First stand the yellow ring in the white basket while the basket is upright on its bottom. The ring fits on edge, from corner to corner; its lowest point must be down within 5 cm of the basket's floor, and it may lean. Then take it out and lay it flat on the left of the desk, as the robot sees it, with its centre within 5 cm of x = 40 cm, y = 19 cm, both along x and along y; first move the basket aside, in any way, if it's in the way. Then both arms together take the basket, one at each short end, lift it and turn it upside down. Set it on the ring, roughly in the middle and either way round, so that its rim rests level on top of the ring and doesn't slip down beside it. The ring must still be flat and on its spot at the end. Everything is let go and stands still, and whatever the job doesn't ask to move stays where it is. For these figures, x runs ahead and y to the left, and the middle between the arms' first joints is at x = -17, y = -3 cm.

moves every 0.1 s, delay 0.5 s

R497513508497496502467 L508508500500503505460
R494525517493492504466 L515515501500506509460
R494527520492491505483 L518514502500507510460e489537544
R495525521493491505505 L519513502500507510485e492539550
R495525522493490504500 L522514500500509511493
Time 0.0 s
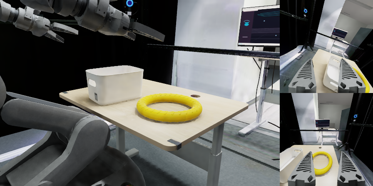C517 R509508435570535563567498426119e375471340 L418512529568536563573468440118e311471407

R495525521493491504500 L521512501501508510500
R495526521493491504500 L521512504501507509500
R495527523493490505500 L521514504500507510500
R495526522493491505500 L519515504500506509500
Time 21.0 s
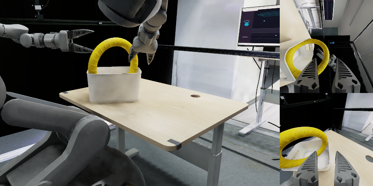C517 R501540518484564575599512511081e488492378 L447518529598501480501400498083e309480499

R503500501500499498500 L508500499500499499500
R502501501500499497500 L507499499
R502500502 L507500499
R501498503500499498500 L505500500
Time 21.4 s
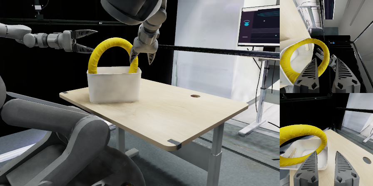C517 R502541519486566573599507513081e489491379 L450517528598501480501400499083e311480501

R501497502 L503499501
R501497502 L502500501
R500499501
hold
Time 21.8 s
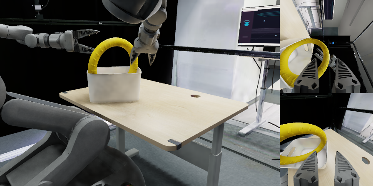C517 R503542519487567573599504514081e490490379 L453517528598501480500400499083e312481500

hold
hold
hold
hold
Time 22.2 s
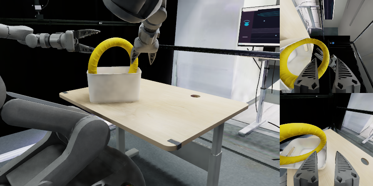C517 R503541519487567573599503515081e490490379 L453517528598500481500400499083e312482500

R498512504500501500469 L515500496
R497522508500502500469 L528499492501500502500
R495525510500502501485 L532495492502501502500
R496516507500501501505 L520494496
R497512506 L517495498
R499512507 L517498497
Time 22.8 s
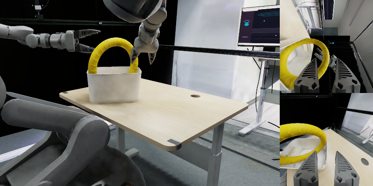C517 R503542519487567573599503515074e490490380 L454518528598501481500400499083e313482501

R499512507 L517497497
R499509506 L514497498501500499500
R499506505 L511497498
R499505504 L508498498
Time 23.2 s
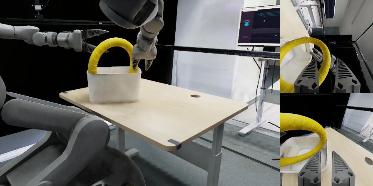C517 R502550522488568573599504513049e487493382 L465518525598504480503400498083e317485502

R499504504 L507499499
R499503504 L506500499
R500502503 L506500499
R500502503 L506501499
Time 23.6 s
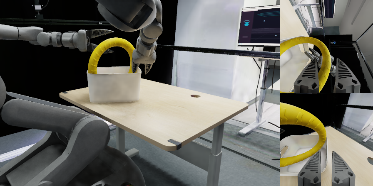C517 R502555524488568572599504513049e486494384 L470517524598503480502400497083e320487502

R500503503 L505501499
R499501503 L503501500
R500499502
R500498502
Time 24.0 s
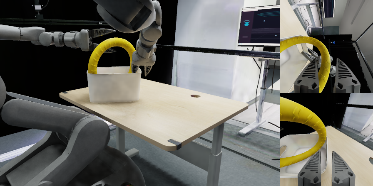C517 R501557525488568572599504513049e485495385 L472517523598503480502400497083e321488503

R500498501
hold
hold
R500499501501501499460 L500501500500500501460
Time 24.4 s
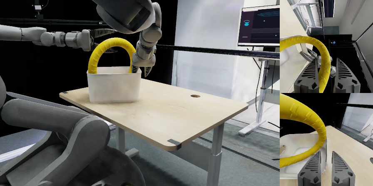C517 R501558525488568573599504513049e485495385 L474516523598502480502400497083e322489503

R500499501501501500460 L500500500500500501460
R500501499500500500469 L500498500500500500460
R500501499500500500494 L500498500500500500460
R501501499500500500495 L500498500500500499466
R500501500500500500495 L500498500500500499467
L500499500500500500467
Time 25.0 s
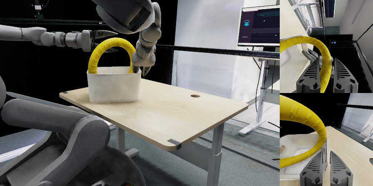C517 R501557526489567573599503512019e484495385 L474518523598504480503400497053e322489503

hold
hold
hold
hold
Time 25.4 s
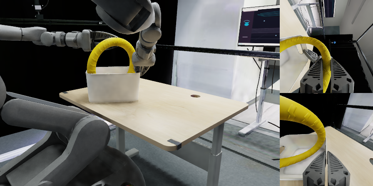C517 R501557526489567573599503512006e484495385 L474517523598503480503400497034e322489503

L499485500
L499471500
L499463500500500499490
L498465499
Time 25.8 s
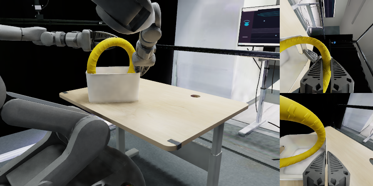C517 R501557526489567573599503512006e484495385 L474517523598504480503400497034e322488503

L498473499499500499490
L498473500
L498469501
L497467501
L496469500502501500490
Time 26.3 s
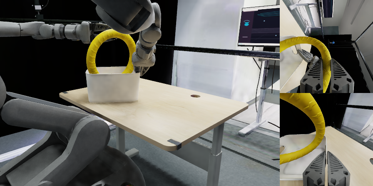C517 R501557526488567573599503513006e484495385 L474506523598503480502400497034e320486503

L495468501503502500490
L496476501
L495482501505502502490
L492482502509503503490
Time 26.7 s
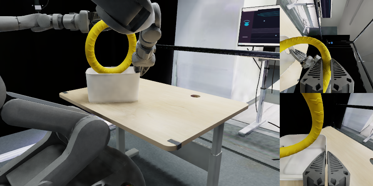C517 R501557526488567573599503513006e484495385 L473491524598501480501400498034e316482505

R501493500 L489486502513505504490
R501486500 L488493501515507504490
R504485485500506500495 L488498503514506504490e503485512
R507486472500512500495 L489499504513505504490
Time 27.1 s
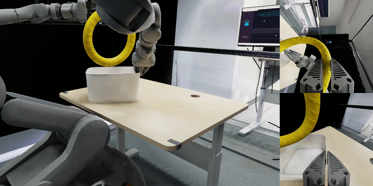C517 R501557526488567573599503513006e484495385 L471481524598503478502400495034e314476508

R501497464499512501496 L491501503512505504490
R496501463499511502496 L491502503512505504490
R499500462499512501496 L491502504513505503490
R497502465499511501496 L492502504511504503490
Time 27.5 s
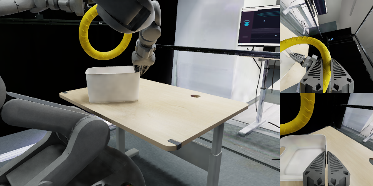C517 R502555525490567573599503511006e484495384 L467477525596511473505402479034e314469511

R496503465500511502496 L493504502511504503490
R498502463500512502496 L493508502513505503490e499481506
R496503466500511502496 L493508501512505503490e499479506
R494503467500511502496e466510480 L493513500511505504490
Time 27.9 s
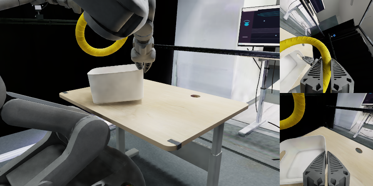C517 R507551511507567574599502489005e478499371 L463478526592522469508409460034e314464515

R497502465500513502496 L494518499512505504490
R494503469500511502496 L496515498511505503490
R492503469500511502496 L496517496511505503490e498485502
R495501466500514501496 L496521496513505504490e497481502
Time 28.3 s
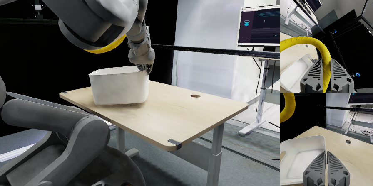C517 R510550499518567572597502474005e469502362 L460480527590529468508416447034e315460517

R493501472501511502496 L496521498511504504490
R491501472501511502496e470499483 L497521498511504503490
R495500468501514501496e466498484 L497525498513505504490
R496499474501512501496 L497520496510505503490e499491501
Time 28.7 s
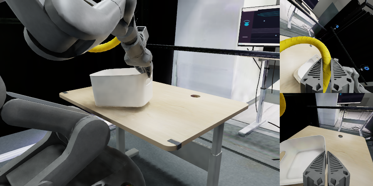C517 R512551484532567567590502456005e455506354 L458487526586539467508427432034e315456518

R496500474501512501496 L498522496510505503490e499490501
R499499468501514500496 L498530497513505504490
R498500473501512501496 L498524496510504503490
R498502474501512501496 L500525495509504502490
